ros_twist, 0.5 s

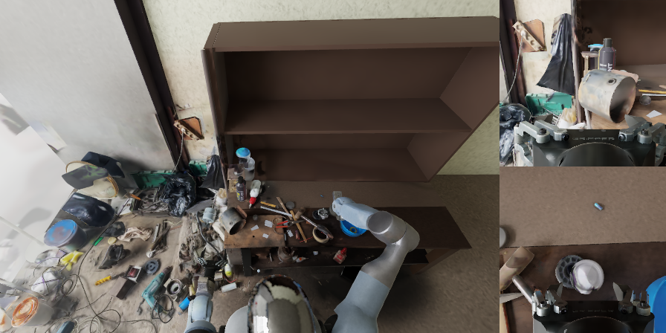R 615 -420 74, 38 -3 -93, -8 -100 0, 75. L 426 220 118, 96 -14 -25, -14 -99 -1, 103. Camera -43 63 1283, 66 -3 -75, -5 -100 0

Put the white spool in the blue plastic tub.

right_twist: {linear: {x: 0.028, y: -0.001, z: -0.075}, angular: {x: 0.00, y: 0.01, z: 0.00}}
right_gripper: {position: 0.035}
left_twist: {linear: {x: 0.000, y: 0.000, z: 0.000}, angular: {x: 0.00, y: 0.00, z: 0.00}}
left_gripper: {position: 0.103}
